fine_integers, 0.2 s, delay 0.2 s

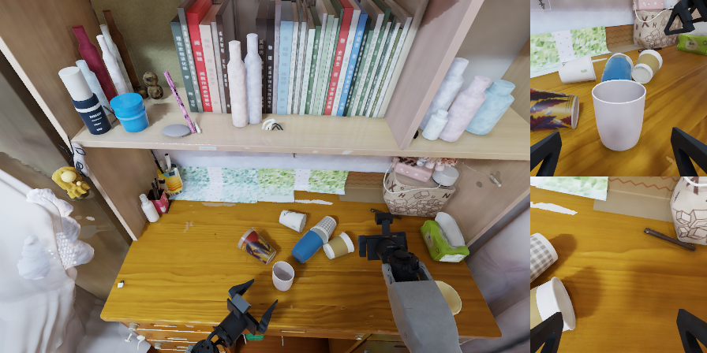R 593 -299 134, 78 -10 -61, -1 -99 15, 89. L 433 62 99, 75 -66 -9, -66 -75 0, 88. Base. Camera 155 60 872, 69 -1 -72, 0 -100 0
59273,-29896,13394,27034,841,13063,8876,43256,6208,9859,18872,-7162,17298,8760,0,0,0

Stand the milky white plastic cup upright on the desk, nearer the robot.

59274,-29896,13395,27034,841,13063,8876,43230,5977,10031,18849,-7152,17296,8888,-1,0,-1
